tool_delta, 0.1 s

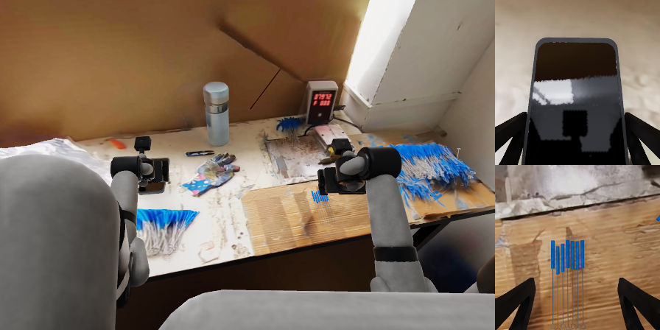R 243 541 444, -1 87 49, 100 0 3, 71. L -317 609 556, -6 76 65, 100 -1 10, 80. Base. Camera 629, 0 72 70, 100 0 0

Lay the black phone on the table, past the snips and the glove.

R500500500 L505500503500502500485 B500500500
